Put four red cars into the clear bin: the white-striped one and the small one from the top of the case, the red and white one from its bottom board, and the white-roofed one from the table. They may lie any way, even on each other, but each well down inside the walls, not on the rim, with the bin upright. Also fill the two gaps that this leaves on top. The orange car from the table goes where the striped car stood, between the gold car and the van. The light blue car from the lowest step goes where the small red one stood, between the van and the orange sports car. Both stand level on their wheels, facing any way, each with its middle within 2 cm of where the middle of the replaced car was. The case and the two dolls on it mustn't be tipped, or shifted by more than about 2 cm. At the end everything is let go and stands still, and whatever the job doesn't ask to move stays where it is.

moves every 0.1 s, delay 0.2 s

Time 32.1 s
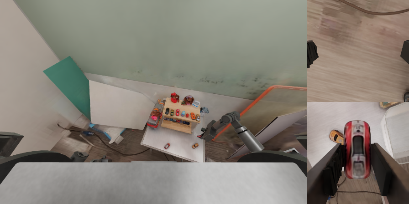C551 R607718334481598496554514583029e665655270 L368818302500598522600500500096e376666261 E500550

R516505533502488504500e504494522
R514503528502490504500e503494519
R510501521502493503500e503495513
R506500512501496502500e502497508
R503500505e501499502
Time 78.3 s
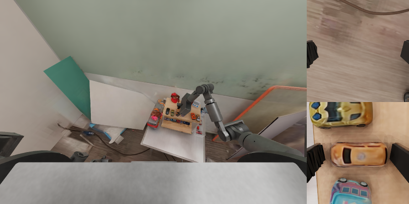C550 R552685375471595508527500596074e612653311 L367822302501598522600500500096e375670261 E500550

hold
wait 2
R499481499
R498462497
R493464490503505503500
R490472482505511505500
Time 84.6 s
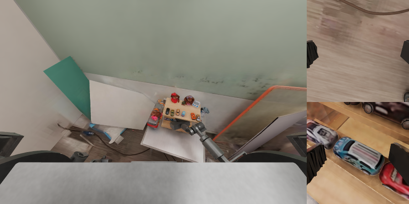C550 R552733383478567571596500529071e615669263 L367822302501598522600500500096e375670261 E500550

R499502502
R500502502
R500501501
R499501501
R499502502
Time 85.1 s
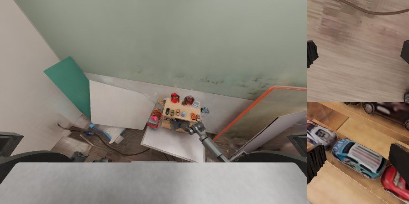C550 R552734384478567571596500529071e615669264 L367822302501598522600500500096e375670261 E500550

R499502502
R499501502
R499501502
R500502501
R500501501
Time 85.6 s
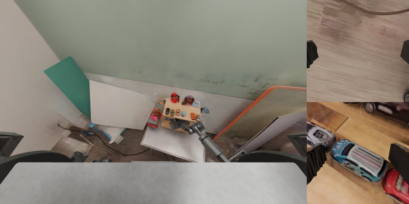C550 R551735385478567571596500529071e614669265 L367822302501598522600500500096e375670261 E500550

R500500501500508500500
R501500500500516500500
R498500498499517501500
R497500499499517501500
R497500499500510500500
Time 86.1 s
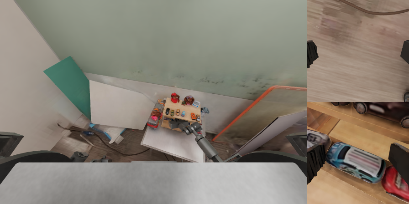C550 R552735385490567574599500514071e603667262 L367822302501598522600500500096e375670261 E500550

R496500499
hold
hold
hold
R500500500500500500495
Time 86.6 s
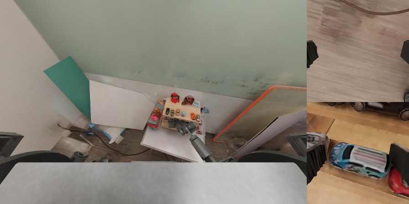C550 R552735385499567574600500502071e592664260 L367822302501598522600500500096e375670261 E500550

R500500500500500500495
R500500500500500500493
R500500500500499500493
R500500500500499500493
R501500500500500500495
R500500500500500501495
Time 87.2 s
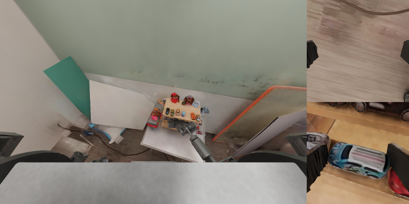C550 R552735385498567574600500503065e592664260 L367822302501598522600500500096e375670261 E500550

R500500500500500500507
hold
hold
hold
hold
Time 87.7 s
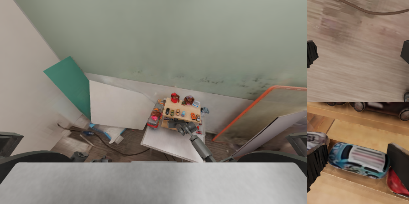C550 R552735385499567574600500502065e592664260 L367822302501598522600500500096e375670261 E500550

hold
R499493494
R498486489
R497490487500502500500
R496496487500503500500
R496498487500503501500
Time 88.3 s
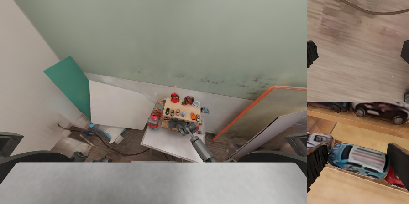C550 R551731382499567574600499502065e592664257 L367822302501598522600500500096e375670261 E500550

R497500487500504501500
R496502487500505500500
R496503487499505500500
R497502492
R498506495500502500500e504502502
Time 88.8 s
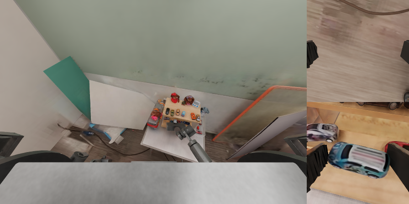C550 R550731375505567574600500494065e587662251 L367822302501598522600500500096e375670261 E500550

R498511494e505503503
R498510494501501500500
R499512496
R499514499
R500513500
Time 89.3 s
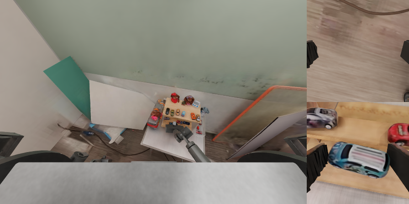C550 R549735372507567574600500490065e587662251 L367822302501598522600500500096e375670261 E500550

R500507500
R500508500e506503507
R500512500e506503510
R501513501
R501508501
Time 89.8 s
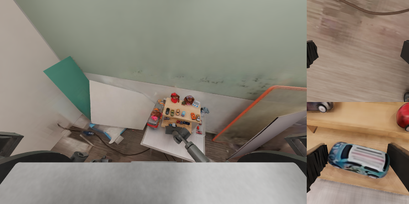C550 R548742372507567574600500490065e588663253 L367822302501598522600500500096e375670261 E500550

R500501501500500500514
R500500500500500500512
hold
hold
hold
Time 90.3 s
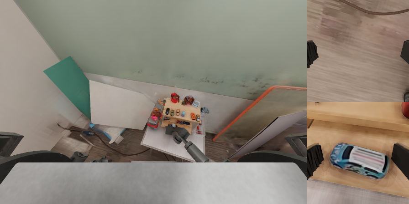C550 R549744372507567574600500490078e588663255 L367822302501598522600500500096e375670261 E500550

hold
R500501499494504501500
R500502498489507502500
R498500500489508503500
R499500500488508503500
R499500500488507503500e492496521
R499501500489508503500e494496523
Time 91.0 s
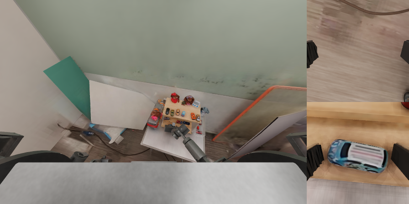C550 R549745371512578561598500480078e583661260 L367822302501598522600500500096e375670261 E500550

R499500501489508503500
R499500500489507503500
R499500501494504502495
R499499502499501501495
R500500500500500500493
